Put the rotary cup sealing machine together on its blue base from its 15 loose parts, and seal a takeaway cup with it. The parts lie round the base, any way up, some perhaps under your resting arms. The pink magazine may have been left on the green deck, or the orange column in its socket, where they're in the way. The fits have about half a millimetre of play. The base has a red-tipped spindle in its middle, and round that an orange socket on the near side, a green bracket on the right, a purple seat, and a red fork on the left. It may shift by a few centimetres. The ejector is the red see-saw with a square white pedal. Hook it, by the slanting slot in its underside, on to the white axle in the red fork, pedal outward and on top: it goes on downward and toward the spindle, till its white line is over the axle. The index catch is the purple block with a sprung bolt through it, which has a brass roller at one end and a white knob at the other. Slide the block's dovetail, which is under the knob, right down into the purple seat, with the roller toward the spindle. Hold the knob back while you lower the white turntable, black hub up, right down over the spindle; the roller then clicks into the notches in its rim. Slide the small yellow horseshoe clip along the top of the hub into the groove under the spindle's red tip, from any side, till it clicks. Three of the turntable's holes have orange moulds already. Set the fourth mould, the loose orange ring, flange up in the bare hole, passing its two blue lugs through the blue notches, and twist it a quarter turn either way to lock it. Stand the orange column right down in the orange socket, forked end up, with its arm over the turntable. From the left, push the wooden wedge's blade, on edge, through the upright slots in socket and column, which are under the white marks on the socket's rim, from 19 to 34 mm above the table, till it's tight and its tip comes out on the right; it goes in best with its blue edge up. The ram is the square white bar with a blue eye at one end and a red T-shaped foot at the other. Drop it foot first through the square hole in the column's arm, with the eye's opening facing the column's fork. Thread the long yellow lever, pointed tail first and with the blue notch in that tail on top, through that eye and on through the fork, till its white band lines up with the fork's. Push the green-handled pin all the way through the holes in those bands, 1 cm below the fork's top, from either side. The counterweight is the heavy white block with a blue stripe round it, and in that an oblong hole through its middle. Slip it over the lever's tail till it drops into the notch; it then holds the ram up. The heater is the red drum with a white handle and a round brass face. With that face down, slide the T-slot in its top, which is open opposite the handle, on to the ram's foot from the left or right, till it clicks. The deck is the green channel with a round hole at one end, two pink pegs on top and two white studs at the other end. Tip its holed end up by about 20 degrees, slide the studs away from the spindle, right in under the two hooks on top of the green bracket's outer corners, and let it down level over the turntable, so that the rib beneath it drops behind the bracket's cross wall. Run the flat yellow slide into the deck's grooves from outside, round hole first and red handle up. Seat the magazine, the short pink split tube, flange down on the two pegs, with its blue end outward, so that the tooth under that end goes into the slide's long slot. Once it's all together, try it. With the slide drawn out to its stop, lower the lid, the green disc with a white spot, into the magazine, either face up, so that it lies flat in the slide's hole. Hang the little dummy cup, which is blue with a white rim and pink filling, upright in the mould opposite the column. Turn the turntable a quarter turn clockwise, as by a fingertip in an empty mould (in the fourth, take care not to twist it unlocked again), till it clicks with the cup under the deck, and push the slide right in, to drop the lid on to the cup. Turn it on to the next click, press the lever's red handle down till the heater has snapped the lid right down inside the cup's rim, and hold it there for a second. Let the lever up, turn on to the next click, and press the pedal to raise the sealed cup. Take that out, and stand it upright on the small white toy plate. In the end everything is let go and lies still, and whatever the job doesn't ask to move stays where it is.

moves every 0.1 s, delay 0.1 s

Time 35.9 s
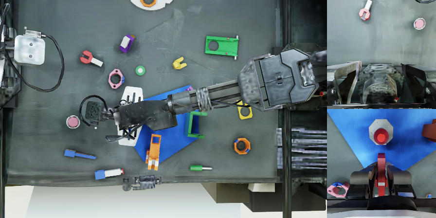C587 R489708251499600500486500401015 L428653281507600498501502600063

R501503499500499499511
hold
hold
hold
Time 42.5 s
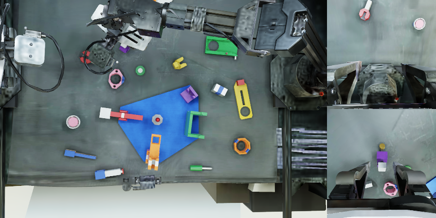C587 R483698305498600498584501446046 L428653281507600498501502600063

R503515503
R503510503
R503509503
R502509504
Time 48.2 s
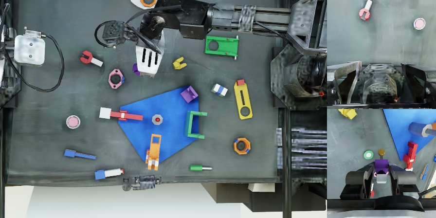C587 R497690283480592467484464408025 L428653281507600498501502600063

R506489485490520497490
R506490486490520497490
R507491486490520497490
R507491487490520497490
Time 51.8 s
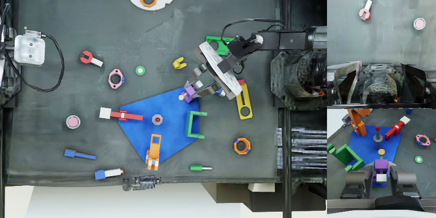C587 R528685266443571458440499580025 L428653281507600498501502600063

R501509495
R501508495
R501507495
R501506495
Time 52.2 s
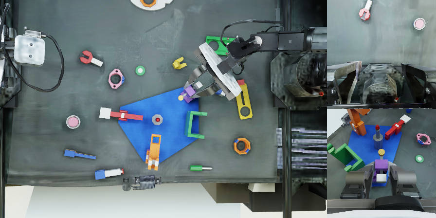C587 R528686266443571458440499580025 L428653281507600498501502600063

R501506495
R501506495
R501506495
R501506495
R501506495
R501506495
R501505496
R500503498
hold
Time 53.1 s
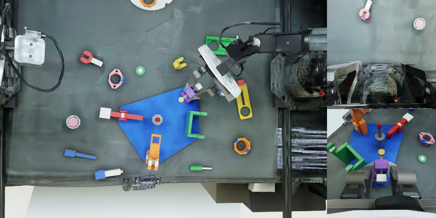C587 R528687265445572457440501580025 L428653281507600498501502600063

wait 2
R500501499
R501502499
R501503498
R502504498
R503505497
R503505497
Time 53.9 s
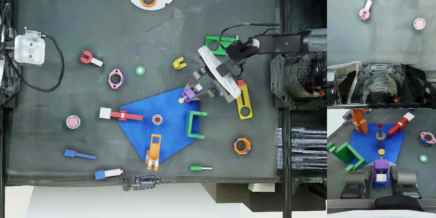C587 R528688264445572457439501580025 L428653281507600498501502600063

R502505499
R502506500
R502507500
R501507500
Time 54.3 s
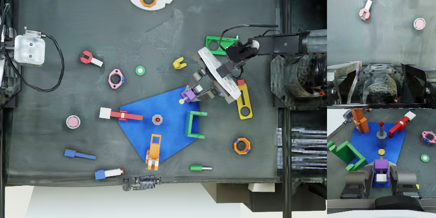C587 R529690264445572457439501579025 L428653281507600498501502600063

R501506500
R501506500
R501508500
R501509500
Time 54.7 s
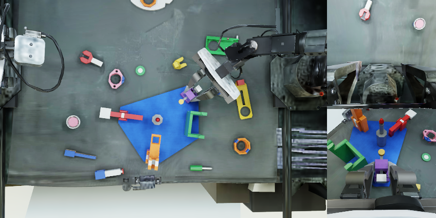C587 R529691264445572457439501579025 L428653281507600498501502600063

R501509500
R501506500
R501503499
R502502499
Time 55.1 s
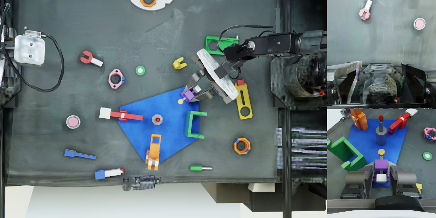C587 R528693264445572457439501580025 L428653281507600498501502600063

R501502499
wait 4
R501501499
R501501499
R501501500
hold
R501501499
R501505499
R501508499
R501510499
R501513500
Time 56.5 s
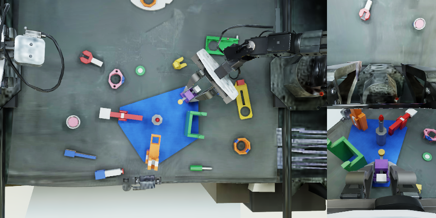C587 R528694264444571457439500579025 L428653281507600498501502600063

R502515501
R502511500
R501508500
R501506500
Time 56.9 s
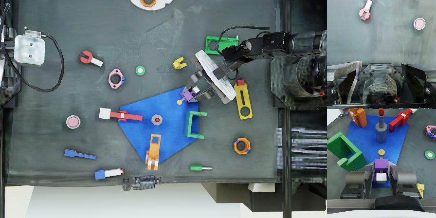C587 R528697264444571457439500579025 L428653281507600498501502600063

R502505500
R502504500
R502504500
R502504500
R502504500
R502504500
R502504500
R502504500
R502504500
R502504500
R502504500
R502504500
R502504500500500498514
R502504500500500498513
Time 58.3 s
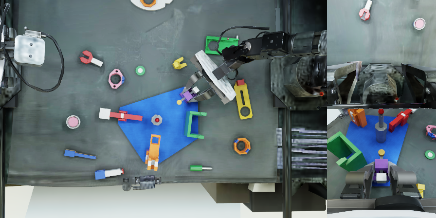C587 R528698264444571457439500579025 L428653281507600498501502600063

R502504500500500499511
hold
hold
hold
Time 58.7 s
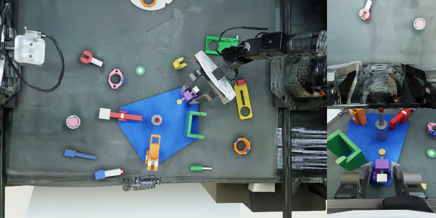C587 R528699264445572457439501579036 L428653281507600498501502600063

hold
hold
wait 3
R505492504 L513505493498502496500
R510485509 L525509486497504493500
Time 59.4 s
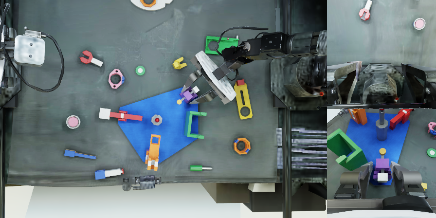C587 R529699264445572457439501579036 L428653280508600498501502600063

R513479513 L533512481496506491500
R514480514 L534514477495507491500
R514481513 L534514476495506491500
R514482512 L533514476495507491500
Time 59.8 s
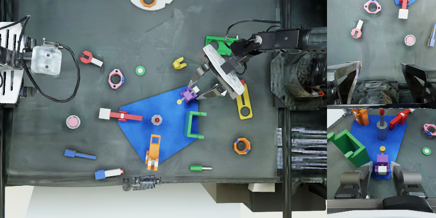C587 R533692267445572457439500579036 L440657275518598492507506600063

R512486509501500498500 L533513475494506490500
R510490507502500496500 L532513474494506490500
R508493505503500495500 L532513473494505490500
R503496505505500493500 L531513472495505490495
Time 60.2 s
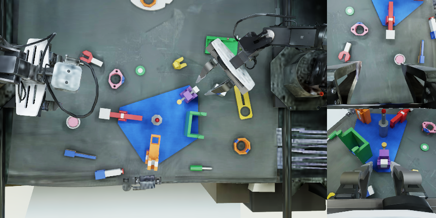C587 R538688269448574457438502579036 L452661267529594484514512598063

R498498504506500493500 L530513471495505489495
R496500500506499492500 L529512471494505489500
R493501500508499493500 L529512470494504489500
R491501501509500493500 L529513470494503489500
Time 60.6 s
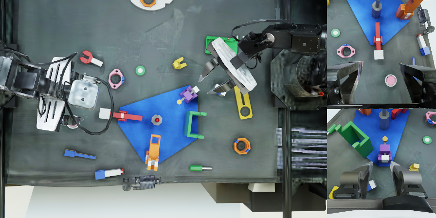C587 R539689270457582463439504579036 L464666256541588476521517596059

R489500502509500494500 L528512469494503488500
R491498502506500497500 L527512469494502488500
R493497502504500500500 L526513469494502487500
R494496502 L525512470494501487500
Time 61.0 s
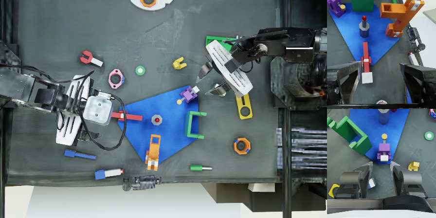C587 R538690270463587469439502579036 L475671246552579469525521595059

R494496502 L525512469495500486500
R494495502 L525512469495500485500
R494495501 L520510473495500487500
R494495501 L520511474495498485494
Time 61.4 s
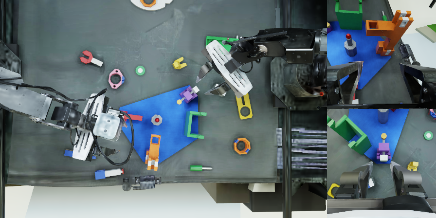C587 R538690270463588470439501579036 L483676237563569465527522594059

R494495501 L521513473495496483494
R494495501 L513509479497498487500
R494495501 L510508483498496487500
R494496501 L511510484498495484500
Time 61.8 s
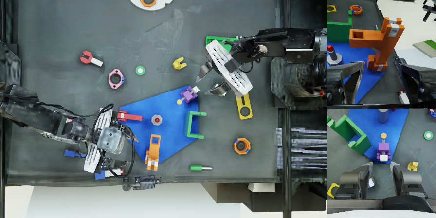C587 R538690270463588470439501579036 L489681229574556464528522593053

R494495501 L510512484499494480500
R494495501 L506511484500494479500
R494495501 L501509490502493478495
R495496501 L497507494503493478495
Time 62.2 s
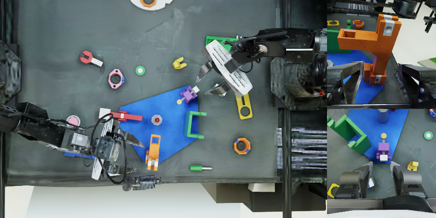C587 R538690270463588470439501579036 L493686224588538470525517595052

R494495501 L492504497504493478500
R494495501 L489502499505493478500
R494495501 L488499500506494480500
R494495501 L488497501506495481500
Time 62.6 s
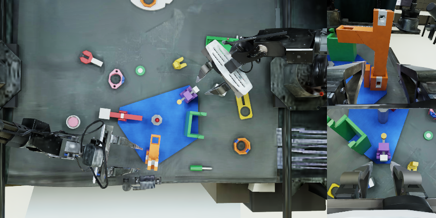C587 R538690270463588470439501579036 L492690223597516480519507598048

R495496501 L494497501504497487500
R495496501 L500496500502499493500
R495496501 L505494499501500496500
R495496501 L508492498501500497500
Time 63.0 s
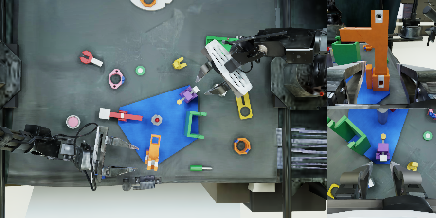C587 R538690270462588470439501579036 L490691223598504483517500599048

R496497501 L510492499500500497500
R496497500 L507493500
R496497500 L505492501
R496497500 L503492501
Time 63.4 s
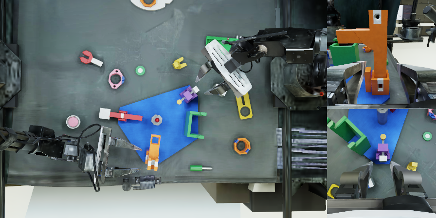C587 R538690270462588470439501580036 L492691222599503483517499599048

R496497501 L502492500
R496497501 L501492500
R497498501 L501492500
R497498501 L501492500
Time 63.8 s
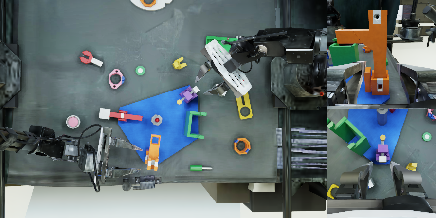C587 R537689270462587470439501580036 L493691222599503483517499599048

R498499501 L502492501
R498499501 L501492500
R498499500 L501492500
R498499500 L501492500
R498499501 L501492500
R498499501 L502492501
R498499501 L502493501
L501493501
L501493500
L501493500
L501493500
L501493500
L501493500
L501494500
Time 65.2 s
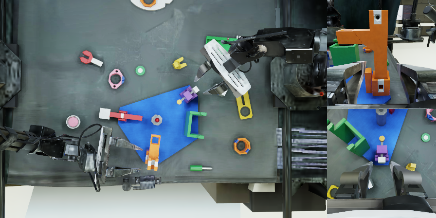C587 R537689270461587470439500580036 L493690223599503483517499599048

L500495499
L500497500
L500497500
L500497500
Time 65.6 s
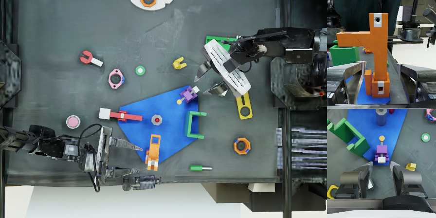C587 R537689270461587470439500580036 L493690223599502483517499599048

hold
hold
hold
hold
hold
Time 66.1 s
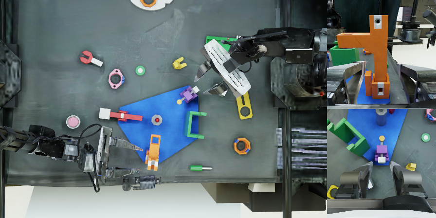C587 R537689270461587470440501580036 L493689223599502483517500599048

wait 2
L507501499
L514501498
L517502498
L517505498
L513507497
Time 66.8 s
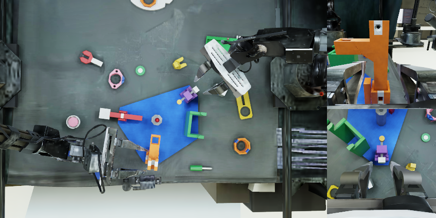C587 R537689270461587470440501580036 L498687222599500483517500599048

L508507498
L507507498
L507507498
L509508498
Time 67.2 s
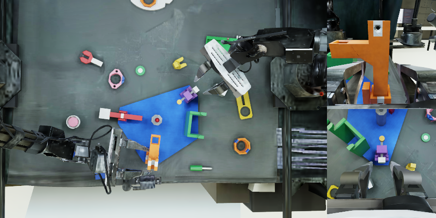C587 R537689270461587470440501580036 L500687222599500483517500599048

L509508498
L508508499
L505507499
L502507499
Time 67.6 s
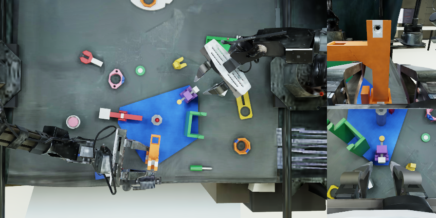C587 R537689270461587470440501580036 L503687221599500483517500599048

L501507499
L501507499
L501507499
L501505499
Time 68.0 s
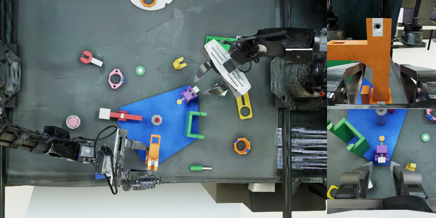C587 R537689270461587470440501580036 L503688221599501483517500599048

L501504499
L500504499
L500504499
L500504499
L500504499
L500504499
L500504499
L500503500
hold
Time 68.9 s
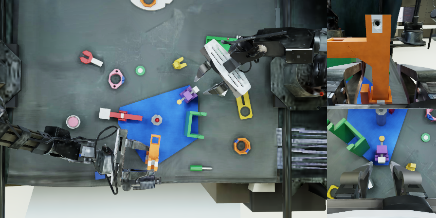C587 R537689270461587470440501580036 L503689221599501483517500599048

hold
hold
L500501499500500500460
L500500500500500500460
L500500500500500500465
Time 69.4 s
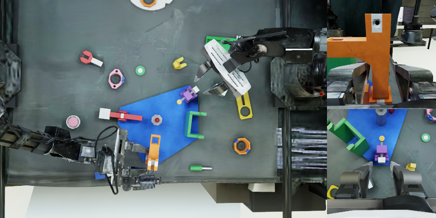C587 R537689270461587470440501580036 L503689221599502483517499599029

L500500499501500500477
L500501500500500500477
L500500499500500499477
hold
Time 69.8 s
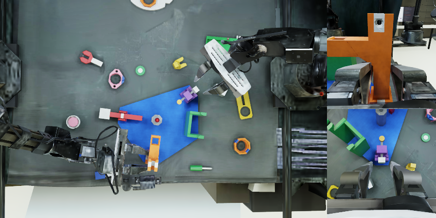C587 R537689270461587470440501580036 L503689221599502483517499599024

hold
hold
hold
L500494499
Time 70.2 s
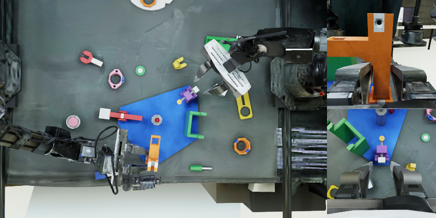C587 R537689270461587470440501580036 L503689221599501483517499599024

L500487499
L500482499
L500476500
L499470500
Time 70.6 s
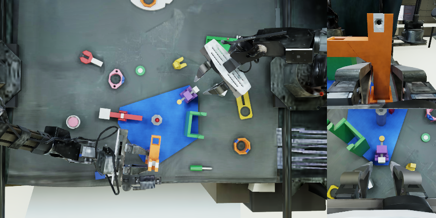C587 R537689270461587470440501580036 L504689221599504484516498599024

L499464500499500497490
L499463500498500497490
L499469500
L498478500
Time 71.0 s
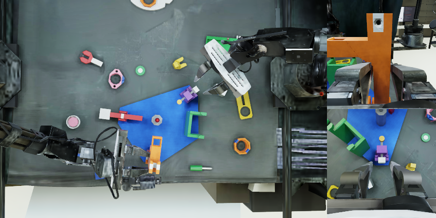C587 R537689270461587470440501580036 L504681221599503484516499599024

L498485501
L498491500
L498492501
L498493500
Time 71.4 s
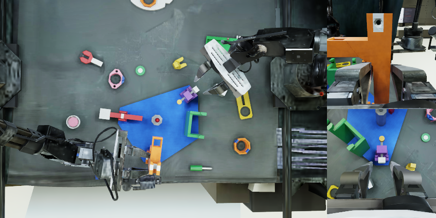C587 R537689270461587470440501580036 L504679221599502484516499599024

L498492501
L498492500
L498492500
L498492500
L498492501
L498492501
L498494500
L498496500
L498496501
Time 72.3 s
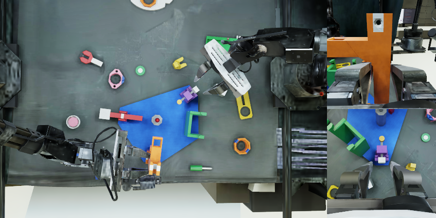C587 R537689270461587470440501580036 L504678221599502484516499599024

L498496501
L498496500
L498495501
L498495501
L498495501
L498496501
L498496500
L498498501
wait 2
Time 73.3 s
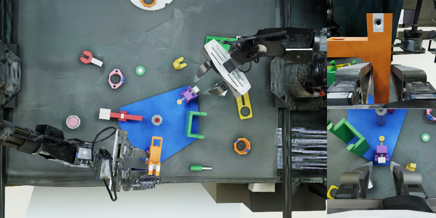C587 R537689270461587470440501580036 L504677221599501484516499599024

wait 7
L506484504501501502490
L512468509502502504490
L521466519502503507490
L528472528503502509490
